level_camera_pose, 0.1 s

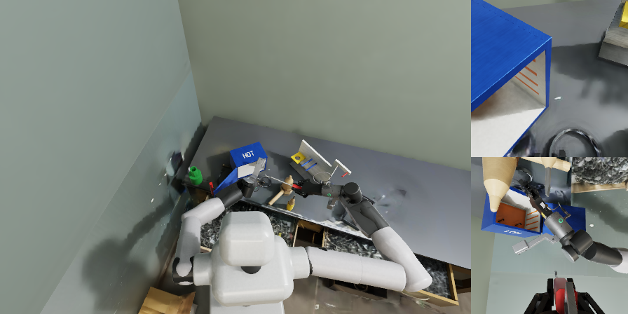R 259 1049 533, -77 50 39, -44 2 -90, 18. L 120 1322 724, 32 75 58, 88 0 -48, 27. Camera 1340, -2 83 56, 100 2 0
R565762383423550539456502410018 L530831431532575558588500452027

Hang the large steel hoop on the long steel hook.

R565762383423550539456502410000 L531831432532574558588500452000
